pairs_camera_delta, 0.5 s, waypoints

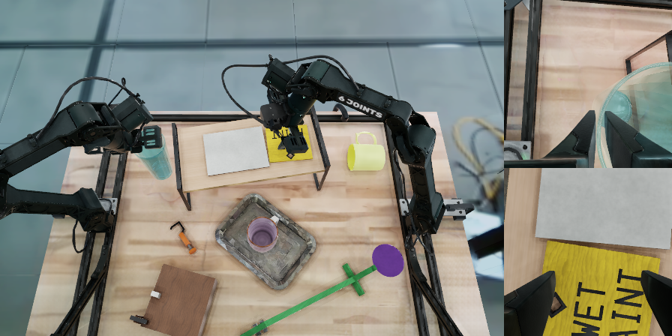R 70 -85 1002, -33 50 80, -26 -86 43, 61. L -308 -59 976, 3 6 100, 100 -9 -2, 6. Camera 1072, -1 -43 -91

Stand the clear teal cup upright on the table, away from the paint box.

R: position x=+0 y=+0 z=+0 rotation rx=+0.0 ry=+0.1 rz=+0.0 grip=-1 | L: position x=-55 y=-73 z=+74 rotation rx=+2.1 ry=-17.4 rz=-36.0 grip=-6
